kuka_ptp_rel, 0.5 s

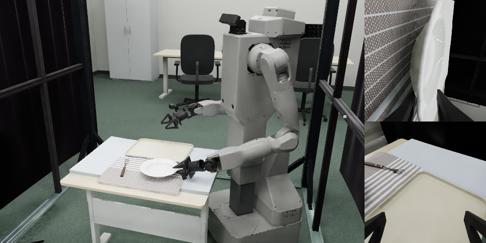R joints 32 -4 -2 125 -6 -26 -2, 439 -240 167, 92 0 -38, -1 -100 -2, 89. L joints -17 9 -3 -97 90 37 -7, 490 114 42, 71 -62 -34, 26 -22 94, 25. Camera 1003 1642 906, -32 -88 -34, -94 34 0

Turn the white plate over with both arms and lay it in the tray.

R: PTP_REL {A1 0.01, A2 -0.20, A3 0.10, A4 0.00, A5 -0.23, A6 0.03, A7 -0.25}
L: PTP_REL {A1 0.04, A2 0.89, A3 -0.70, A4 0.15, A5 0.65, A6 -1.21, A7 -0.23}
L: GRIP(0.0)
